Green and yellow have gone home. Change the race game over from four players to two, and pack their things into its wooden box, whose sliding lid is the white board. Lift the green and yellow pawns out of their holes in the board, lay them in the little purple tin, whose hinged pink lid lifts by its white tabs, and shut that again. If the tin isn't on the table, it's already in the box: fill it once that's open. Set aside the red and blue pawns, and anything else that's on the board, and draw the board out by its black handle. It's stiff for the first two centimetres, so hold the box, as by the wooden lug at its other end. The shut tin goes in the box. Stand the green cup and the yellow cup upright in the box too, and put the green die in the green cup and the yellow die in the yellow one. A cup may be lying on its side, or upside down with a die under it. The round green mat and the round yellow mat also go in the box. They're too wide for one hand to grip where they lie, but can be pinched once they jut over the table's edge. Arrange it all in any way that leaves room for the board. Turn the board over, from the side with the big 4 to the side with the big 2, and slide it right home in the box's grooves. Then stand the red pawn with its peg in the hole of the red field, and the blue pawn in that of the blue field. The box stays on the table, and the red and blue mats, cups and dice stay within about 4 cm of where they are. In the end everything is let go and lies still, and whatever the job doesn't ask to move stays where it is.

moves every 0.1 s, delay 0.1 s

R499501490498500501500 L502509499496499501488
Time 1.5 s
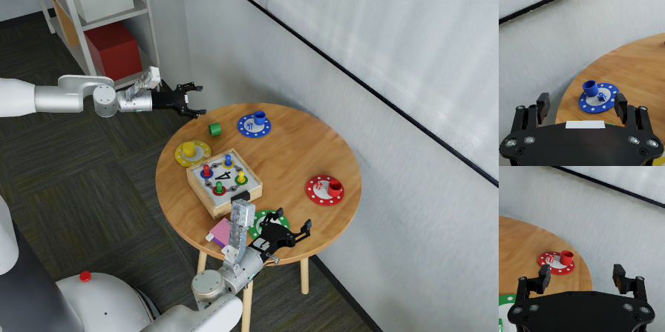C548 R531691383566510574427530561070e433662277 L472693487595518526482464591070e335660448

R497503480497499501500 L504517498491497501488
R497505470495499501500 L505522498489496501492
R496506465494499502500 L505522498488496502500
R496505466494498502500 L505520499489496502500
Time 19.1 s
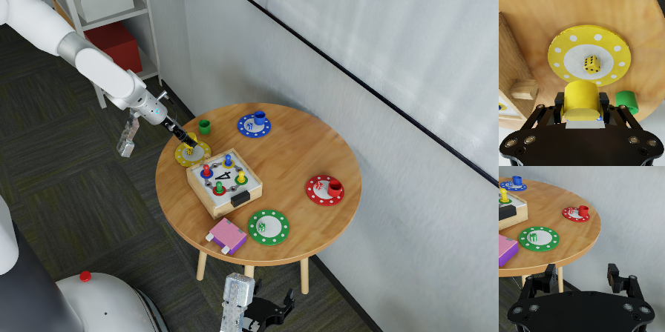C548 R518694344545534583411518541058e430634248 L464710463549584521555489417036e367615475

R488491526508496507500 L502494492492496492490
R488491526508496508500 L501495492491496493490
R484489530509494510500 L503493489489496492490
R487490525507495508500 L502494492492496493490
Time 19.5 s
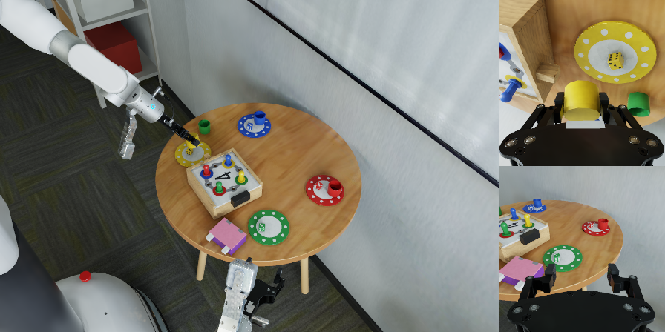C548 R512690354535529589407502536058e431639251 L467706459559580513557470424036e362616476

R488490525507496508500 L501494491491496494490
R485489530508494510500 L502492489488496493490
R487490526507495508500 L502493493491497494490
R489490525507495508500 L502495492490497494490
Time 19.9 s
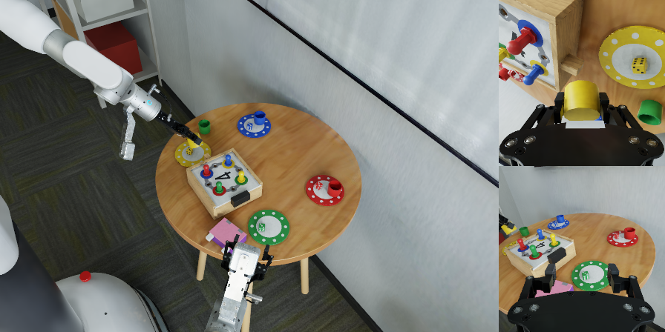C548 R506686365525523594405486528058e432643255 L468703455566575506557454432036e358617477

R485490529508494511500 L503493489487496493490
R489491525506495508500 L501494493490497495490
R488491525506494508500 L502494492490498495490
R486489529507493511500 L503492490487497494490
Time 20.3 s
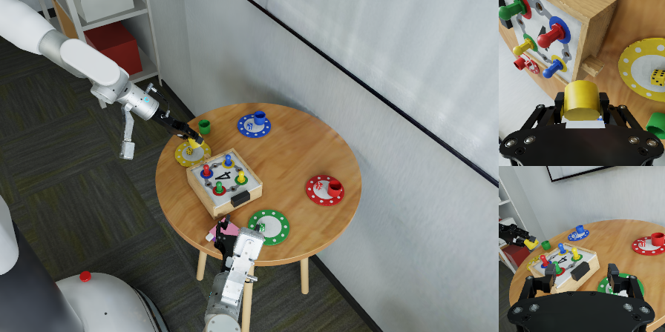C548 R501683375515517598406471519058e434648260 L470700451573569497555439443036e354618477

R488491525506495509500 L501495493490497495490
R488490525505495508500 L502494494490498495490
R485490529505493511500 L503493490487498495490
R488490526505493509500 L502495494489498496490
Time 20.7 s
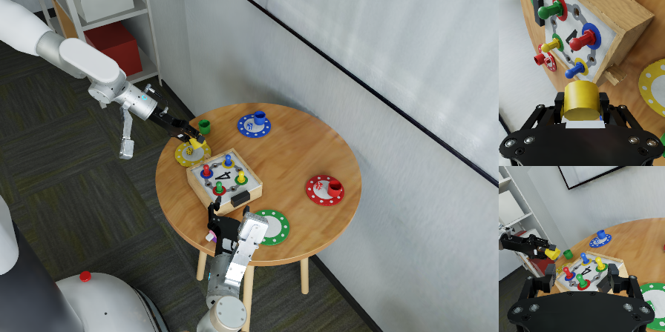C548 R495679385504510599410457508058e436653266 L472696447578561488551426457036e351620477

R488490526505493509500 L502495494489498497490
R486489529505493511500 L503493492487498496490
R487490525505494508500 L502494494489499496490e494508498
R489491526504494507500 L501496495489499498490
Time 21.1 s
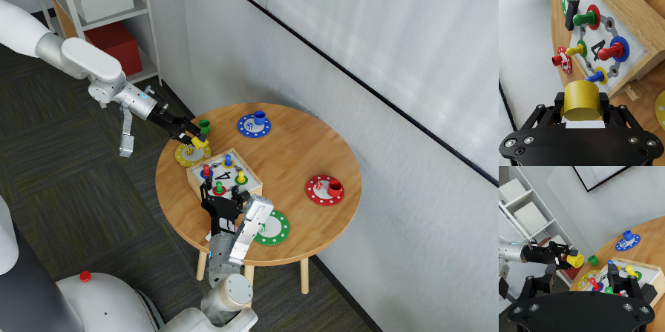C548 R490675396494503600417444496058e439657274 L474692443582553480547416472036e350622477

R488492531503494508500 L503494494487498497490
R488491529503494507500 L503493494489499497490
R491494528502496504500 L503494491486500498490
R493496530502498502500 L505490489483500497490
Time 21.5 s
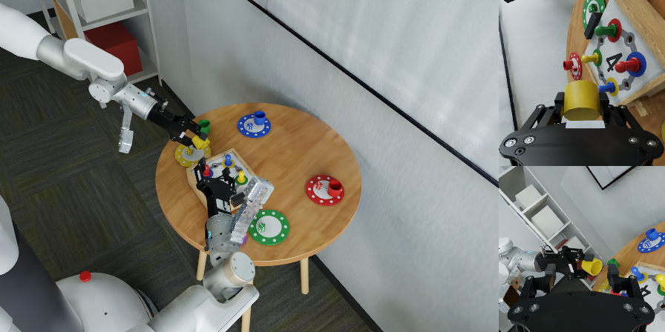C548 R485673406486498599423437488058e442660282 L475689440585545472544411489036e349624476

R495497520 L505490489482501497490
R498499508 L505491488481501497490
L505491489482501498490
L505491489482503499490
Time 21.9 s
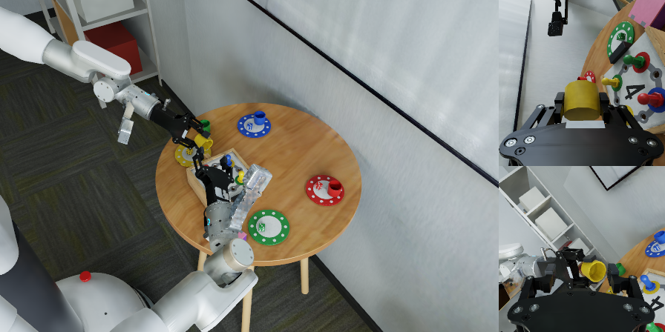C548 R484672412485496599424436486058e443661287 L477684435586532460540409513036e351627475

L506490489482503499490
L506491490482503500490
L505491488482504501490
L505492490484504501490
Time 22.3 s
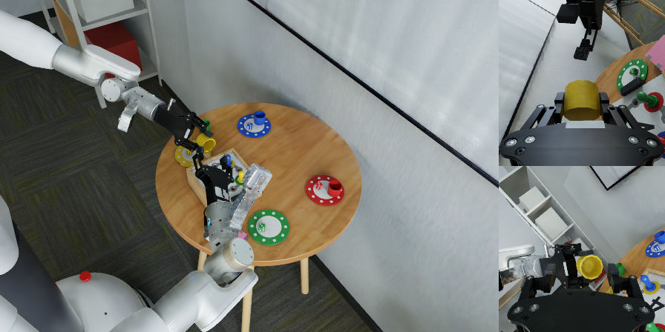C548 R484672413485496599424436486058e443661288 L480678429584518448540416536036e354630473

L503496494490503500490
L502498496492503501490
L502496495491503501490
L502496495492503501490
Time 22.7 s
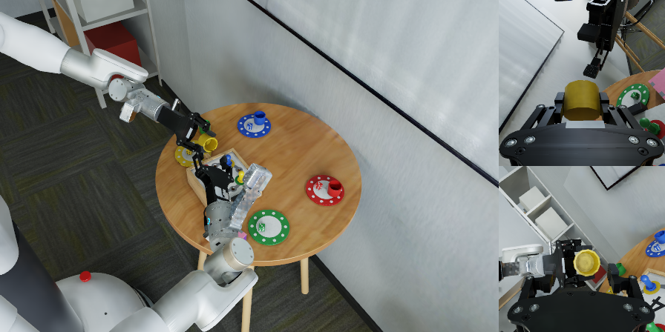C548 R484672413485496599424436486058e443661288 L481675426580509441543423547036e358632472

L502497495493502501490
L501499497496501500490
L500500496495502501490
L501498496493503501490
